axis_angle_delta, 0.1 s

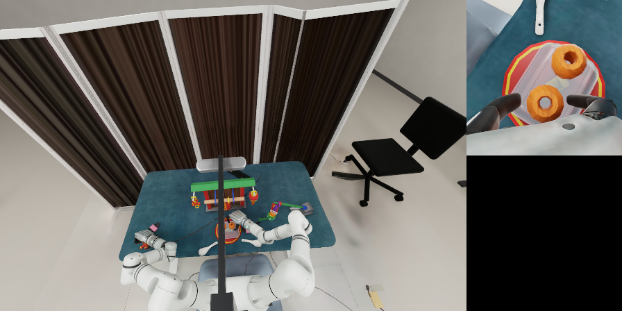R 378 -3 79, -26 43 -86, 86 51 0, 52, tips 0 95 121, -9 137 139, -14 82 80, -29 82 69, -48 84 66. L 309 547 67, -22 23 -95, 71 71 1, 54, tips -3 89 120, 13 134 140, 14 82 76, 29 81 63, 47 85 58. Camera -106 -20 1255, 69 -2 -73, -7 -100 -4

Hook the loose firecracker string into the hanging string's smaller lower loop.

right position: -0.2 -0.3 1.3; rotation: 0.03 0.53 -0.85 0.1; gripper: 6.0; thumb: 0.0 0.0 0.0; index: 0.0 0.0 0.0
left position: 1.9 -1.9 1.4; rotation: -0.51 -0.66 0.55 9.1; gripper: 0.7; thumb: 0.0 0.0 0.0; index: 0.0 -0.1 0.0; middle: 0.0 0.0 0.0
